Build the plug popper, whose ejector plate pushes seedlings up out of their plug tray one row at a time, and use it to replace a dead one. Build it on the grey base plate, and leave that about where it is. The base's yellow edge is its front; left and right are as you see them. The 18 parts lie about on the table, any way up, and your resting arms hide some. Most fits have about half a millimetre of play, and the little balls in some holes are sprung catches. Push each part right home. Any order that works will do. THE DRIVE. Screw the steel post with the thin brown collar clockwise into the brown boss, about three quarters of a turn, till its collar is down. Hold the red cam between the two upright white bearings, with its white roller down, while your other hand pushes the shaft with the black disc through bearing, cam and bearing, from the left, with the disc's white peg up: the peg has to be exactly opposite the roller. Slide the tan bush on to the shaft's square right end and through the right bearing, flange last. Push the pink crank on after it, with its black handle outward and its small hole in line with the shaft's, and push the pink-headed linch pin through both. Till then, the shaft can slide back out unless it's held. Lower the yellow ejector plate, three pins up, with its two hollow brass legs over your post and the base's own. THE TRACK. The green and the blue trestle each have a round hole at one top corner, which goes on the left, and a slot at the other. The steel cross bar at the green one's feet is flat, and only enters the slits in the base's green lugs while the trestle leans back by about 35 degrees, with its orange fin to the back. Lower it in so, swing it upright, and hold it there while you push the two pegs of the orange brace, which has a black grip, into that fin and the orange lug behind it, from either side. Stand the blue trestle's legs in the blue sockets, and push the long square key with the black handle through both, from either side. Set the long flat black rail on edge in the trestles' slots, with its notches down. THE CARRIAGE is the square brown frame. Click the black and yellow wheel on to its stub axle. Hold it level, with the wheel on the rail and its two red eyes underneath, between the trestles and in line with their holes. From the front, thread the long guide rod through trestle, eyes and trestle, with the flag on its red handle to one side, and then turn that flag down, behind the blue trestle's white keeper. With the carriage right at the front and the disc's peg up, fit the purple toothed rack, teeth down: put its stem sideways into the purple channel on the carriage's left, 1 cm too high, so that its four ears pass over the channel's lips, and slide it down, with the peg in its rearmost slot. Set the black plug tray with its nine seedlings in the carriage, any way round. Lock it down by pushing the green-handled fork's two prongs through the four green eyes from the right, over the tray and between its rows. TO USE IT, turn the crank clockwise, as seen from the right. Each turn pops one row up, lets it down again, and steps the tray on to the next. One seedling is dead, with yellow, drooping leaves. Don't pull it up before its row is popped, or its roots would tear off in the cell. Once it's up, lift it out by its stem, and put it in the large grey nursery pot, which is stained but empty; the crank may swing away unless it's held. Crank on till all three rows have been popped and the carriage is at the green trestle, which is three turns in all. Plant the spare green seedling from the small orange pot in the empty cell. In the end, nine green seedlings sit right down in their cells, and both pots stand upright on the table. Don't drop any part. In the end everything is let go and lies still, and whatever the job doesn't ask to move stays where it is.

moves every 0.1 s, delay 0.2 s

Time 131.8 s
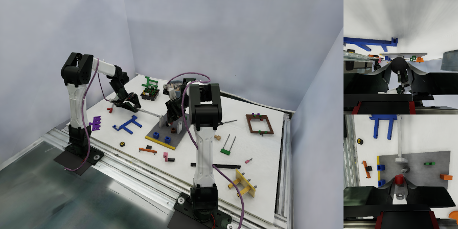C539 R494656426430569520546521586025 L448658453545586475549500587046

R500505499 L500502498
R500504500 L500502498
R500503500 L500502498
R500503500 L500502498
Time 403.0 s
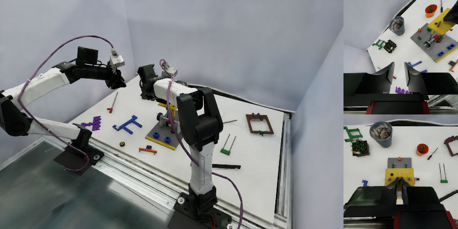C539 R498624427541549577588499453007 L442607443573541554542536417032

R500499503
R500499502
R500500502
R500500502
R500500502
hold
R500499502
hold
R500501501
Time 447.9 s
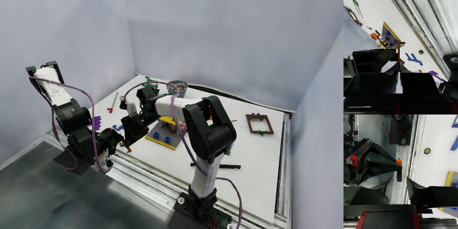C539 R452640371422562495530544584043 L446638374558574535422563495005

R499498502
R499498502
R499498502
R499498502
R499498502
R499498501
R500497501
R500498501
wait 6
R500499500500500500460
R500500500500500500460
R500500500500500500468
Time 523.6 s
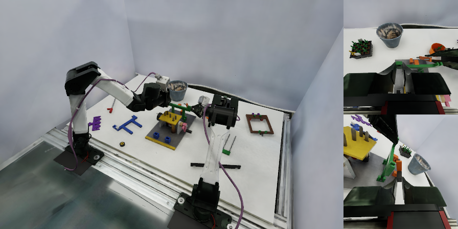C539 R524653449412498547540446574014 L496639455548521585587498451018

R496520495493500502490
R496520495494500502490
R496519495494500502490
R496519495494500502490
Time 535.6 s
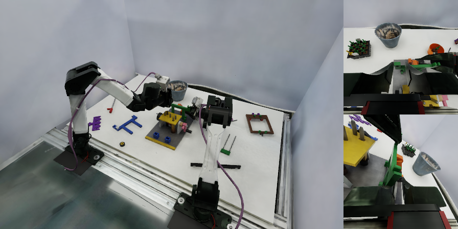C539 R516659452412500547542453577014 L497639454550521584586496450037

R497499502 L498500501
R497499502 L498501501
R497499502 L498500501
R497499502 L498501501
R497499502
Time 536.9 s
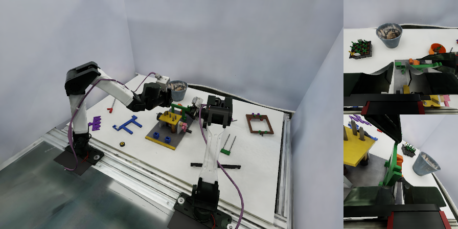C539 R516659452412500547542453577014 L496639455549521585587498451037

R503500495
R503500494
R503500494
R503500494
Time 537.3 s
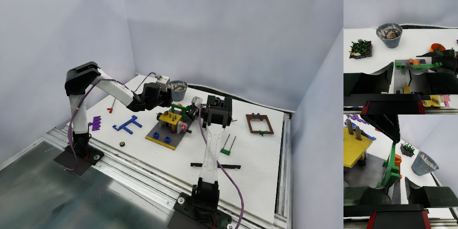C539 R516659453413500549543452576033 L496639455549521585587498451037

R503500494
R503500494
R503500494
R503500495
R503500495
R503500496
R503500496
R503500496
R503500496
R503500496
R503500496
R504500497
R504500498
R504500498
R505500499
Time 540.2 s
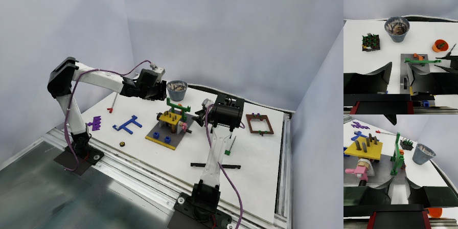C539 R528655435420502560556469576033 L485630454541540582590498456048

R516494483484518507500 L464501500480492500500
R512495482481519508500 L461506497479490500500
R510497484483517507500 L468506498482492500500
R509482489484519505500 L466503497483490498500
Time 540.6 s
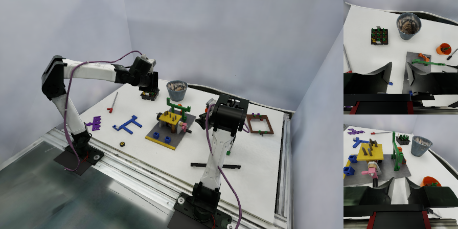C539 R532653428430507571569483570033 L474626458533552579594491467048

R507474493484521503500 L466503494483490497500
R505477492484519503500 L471502494484490497500
R500471493486518501500 L471502493485489497500
R498475494486516500500 L473503491485489496500
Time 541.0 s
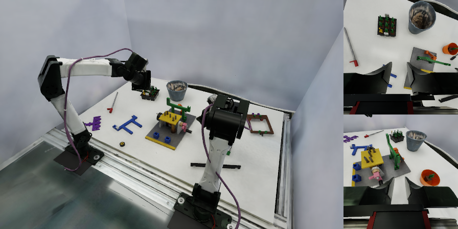C539 R533645425441513580580493560033 L463627459524564573597488478048

R498477495485516499500 L472505490485489497500
R501467494489515495500 L469505490484487496500
R505460492492515492500 L469505489483487496500
R507465490493514491500 L474504489485488496500
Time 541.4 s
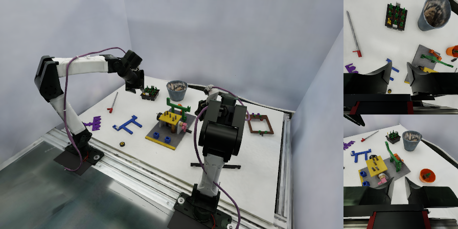C539 R530635423451522584586497551033 L454628458517573566598485491048

R510468484494514489500 L475506487485488496500
R512472479494514488500 L477506486485487496500
R514474476494514487500 L477506486485487496500
R518472471496514486500 L477508484485486496500
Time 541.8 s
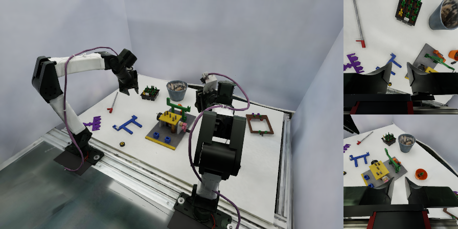C539 R530623420461528588590493542033 L446630456511581558598483505048

R522473468497514485500 L477510483485486496500
R525477464496514485500 L477512481485486497500
R528483461495514484500 L477514480484486497500
R530487459495515484500 L477517478483485497500
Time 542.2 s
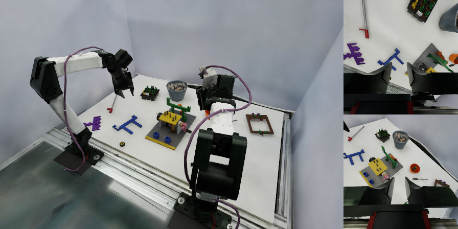C539 R532614411474534590593484533033 L439632453506587549596482519048

R531492458494515484500 L478518477483486498500
R533496456496516486500 L478519475482484497500
R533498455497516487500 L478519474481483497500
R528499465498513490500 L482516477484485497500
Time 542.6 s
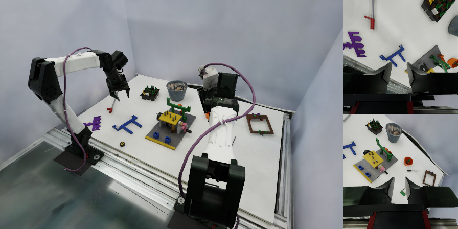C539 R537609399488540591593473524033 L433635450503592540592483534048

R518505478497508493500 L483518476483484497500
R510511492496504497500 L483520474483482496500
R508513498496502499500 L481525472481479496500
R508511500497502499500 L481528471480477495500
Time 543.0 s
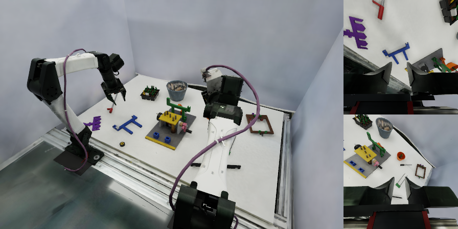C539 R542605389500538593592464515033 L427639446501596528586485549048

R508510500497503499500 L484532473482478495500
R508508500498503498500 L486534475484479495500
R508507500498503498500 L491525480488485496500
R508507500498503498500 L495522486492489497500
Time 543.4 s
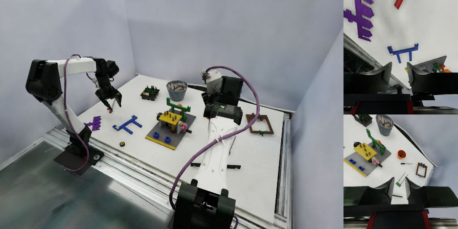C539 R542607389500540592592465516033 L421647440499599513574492567048

R508506500498502498500 L498520489494492497500
R507506500498502498500 L496522488494492498500
R507506500499502498500 L496518489494493498500
R508505501499503498500 L497515491494495499500
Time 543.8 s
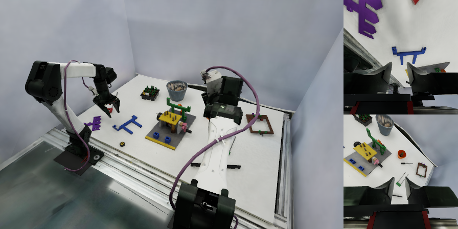C539 R542607389500541591592465516033 L419654436500600506567496574048

R508505501499503499500 L498513491494496499500
R508505501499503498500 L498514489494497500500
R508505501499503498500 L497515488493497500500
R508505501499503498500 L497515487492497501500
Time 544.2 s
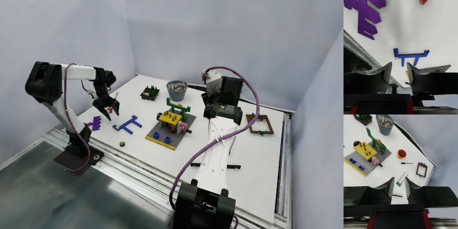C539 R542608389500541591592465516033 L418657436500600505565496576048

R508505501499503498500 L498513488492497500500
R508504501499503498500 L498510490493498500500
R508505501499503498500 L499508490494499500500
R508505501499503498500 L498507491495499500500
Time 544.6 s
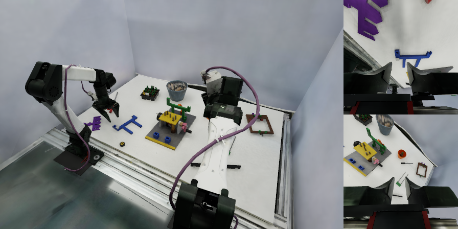C539 R542608389500541591592465516033 L417659434500600504565497576048

R508505501 L498507490495498500500
R508505501 L498506490494498500500
R507505501 L498506490494498500500
R507504501 L499505491495498500500
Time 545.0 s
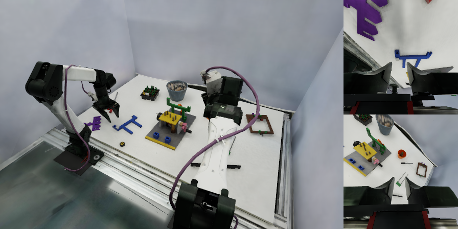C539 R542608389500541591592465516033 L417659434500600504565497576048

R507504501 L499505491495498500500
R508504501 L498505491495498500500
R508504501 L498505491495499500500
R508504501 L499505491495499500500
R507504501 L498505491495498500500
R507504501 L498505491495498500500
R506504501 L499505491495498500500
R506504501 L499505491495498500500
R505504501 L498505491495498500500
R505504501 L498505491495499500500
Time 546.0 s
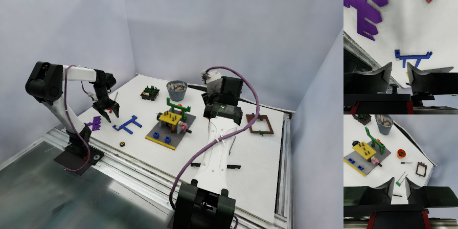C539 R543608389501541591592465515033 L417659434500600504565497576048

R505504501 L498505491495499500500
R505504501 L498505491495498500500
R505504501 L499505491495498500500
R505504501 L498505491495498500500
R505504501 L498505491495498500500
R504503501 L498505491495498500500
R504502502 L498505491495498500500
R504502502 L499505491495498500500
R504501502 L499505492495499500500
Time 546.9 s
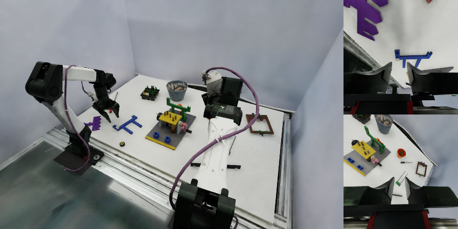C539 R543608389501542591592465515033 L417659434500600503565497576048

R504501501 L499504494496499500500
R504501501 L499503495497499500500
R504501501 L499503495497499500500
R504501501 L499503496497499500500
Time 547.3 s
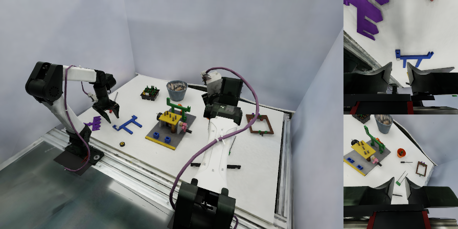C539 R543609389501542591592465515033 L417660434500600502565498576048

R504500501 L499503496497499500500
R504500501 L499503496497499500500
R503499501 L499503496497499500500
R503499502 L499503496497499500500
R503499502 L499503496497499500500
R503499502 L499503496497499501500
R503499501 L499503496497499501500
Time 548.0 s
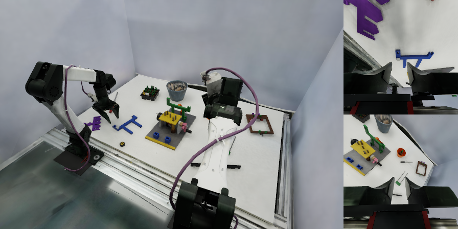C539 R543609389501542591592465515033 L417660434501600502565498576048

R503498501 L500511500499499501500
R502498501 L500518503500499500500
R503499501 L500518504
R503499501 L500519503
R503498501 L500516503500500501500
R503498501 L500515501
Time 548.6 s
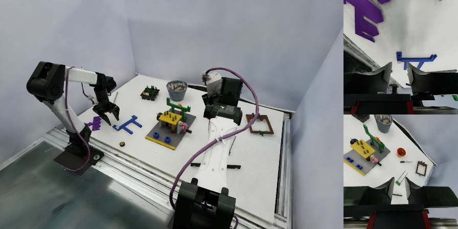C539 R543609389502543590592465515033 L417664433500600501564499577048

R503498501 L500514500
R503498501 L500513500
R503498502 L500512500
R503498502 L499511499
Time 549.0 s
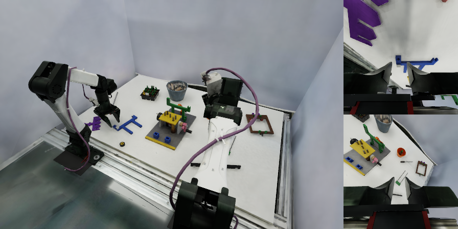C539 R543609389502543590592465515033 L417667433500600501564499577048

R502498501 L498511497498500501500
R502498502 L498511496497500502500
R502498501 L498509496497500502500
R502498502 L498506497
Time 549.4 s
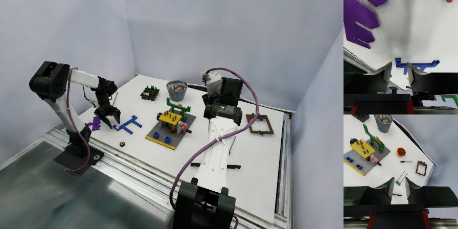C539 R544609389502543590592465515033 L417670433500600501564499577048

R502498501 L498504498
R502498501 L499503498
R502498501 L499503498
R502498501 L498503498
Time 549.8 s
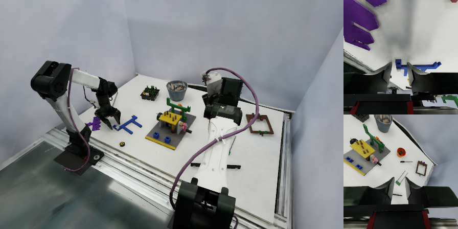C539 R544609389502543590592465515033 L417671433500600500564500577048

R502498501 L498503498
R502498501 L498503498
R501498501 L498503497
R501498501 L498503498
L498503498
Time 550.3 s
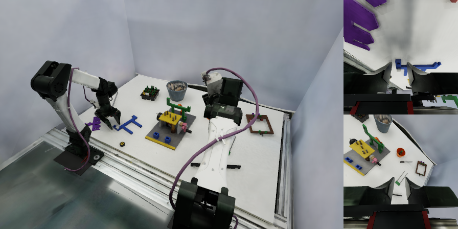C539 R544609389502542591592464514033 L417671433500600500564500577048

L499503498
L499502498
L499502498
L499502498
L499502498
L499502498
L499502498
L499502499
L498501499
hold
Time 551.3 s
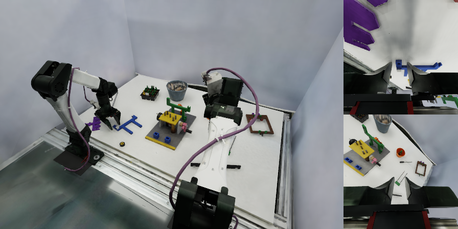C539 R544609389502542591592464514033 L417672433500600500564501577048

hold
L499500500500500500460
L499500499500500500460
L499500500500501500463
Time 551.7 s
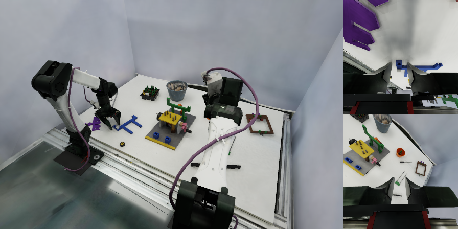C539 R544609389502542591592464514033 L417672433499600499564501577042

L499500500500501500483
L499500500500500500483
L499500500500500500483
hold
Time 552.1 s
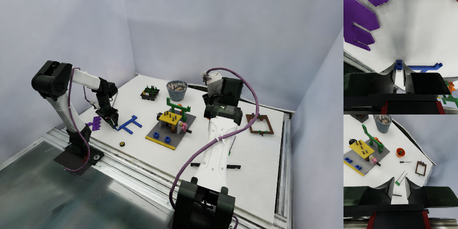C539 R544609389502542591592464514033 L417672433499600499564501577018

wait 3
L500485501502504501490
L500470501503508502490
L500470501503508502490
L506463509509512501490
L511463513512516500490
L516462515515521500490
L518460519518523499490
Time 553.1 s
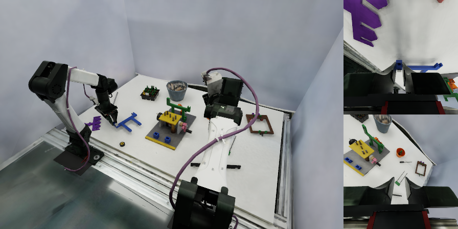C539 R544609389502542591592464514033 L417666434497600503568500573018

L520462520520523499490
L521464520521523499490
L523465519521523499490
L524465519522523499490
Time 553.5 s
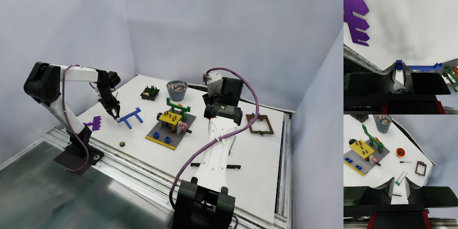C539 R544609389502542591592464514033 L422657437500599517581491558018

L526464521523523498490
L527463521524523497490
R489509494496493502500 L529462521525523497490
R478518489491486504500 L530461520525522496490
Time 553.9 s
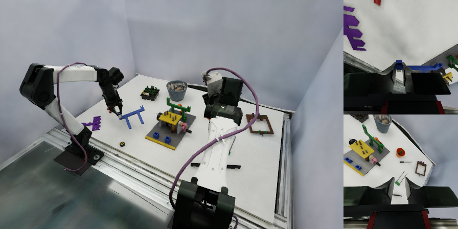C539 R544609389502542591592464514033 L427651438503595530592485537018

R483508479492488504507 L529462519524520496490
R490496470495491505507 L527464518522517495490
R499481464499496505505 L526464517521515495490
R496483469501496504500 L522468516518511495490
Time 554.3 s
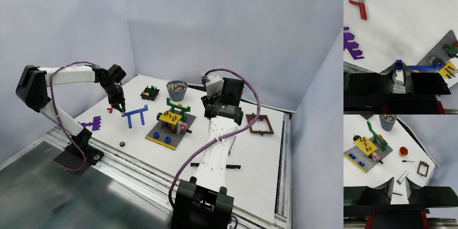C539 R543610387497546589592465521037 L433646440511590543597481515018

R490485474498496507500 L525466514520513495490
R486490480494496511500 L529462513522516494490
R476489492490491516500 L533459511524519494490
R466489504487487519500 L535458509525520493490
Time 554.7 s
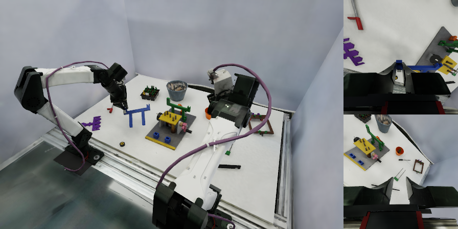C539 R546601378500541591592464516040 L437643440517585550598481501018

R455496515483482521500 L534457508526519494490
R448501518480481522500 L534457506527519493490
R446502516479482521500 L533455504527518493490
R446502512478484520500 L532454502526517492490
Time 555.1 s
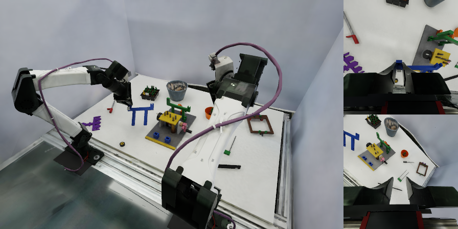C539 R541593382487547587593475528040 L445635440529575560596480478018

R458504502482489516500 L526460504521512493490
R458504500482490514500 L525458502521511492490
R456506499480489513500 L524457500522511492490
R458505499482489511500 L522459499519510491490
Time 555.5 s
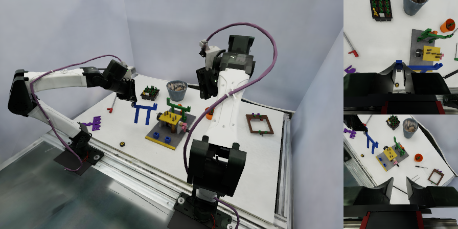C539 R529591390467557576589492545040 L452628438541563566590484459018

R456508501481489510500 L522454496520511490490
R455511498479490510500 L522451496521510489490
R457507496481491509500 L521454495519509490490
R458507502484492507500 L520452492519510489490
